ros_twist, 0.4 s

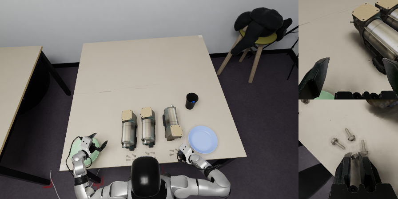R 204 -192 30, 50 45 -74, 67 -74 0, 10. L 290 265 168, 76 -54 -35, -57 -82 2, 81. Camera -86 -8 1174, 52 -2 -85, -7 -100 -2

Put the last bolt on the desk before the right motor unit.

right_twist: {linear: {x: -0.014, y: 0.009, z: -0.016}, angular: {x: 0.00, y: 0.01, z: 0.04}}
right_gripper: {position: 0.024}
left_twist: {linear: {x: 0.000, y: 0.000, z: 0.000}, angular: {x: 0.00, y: 0.00, z: 0.00}}
left_gripper: {position: 0.082}
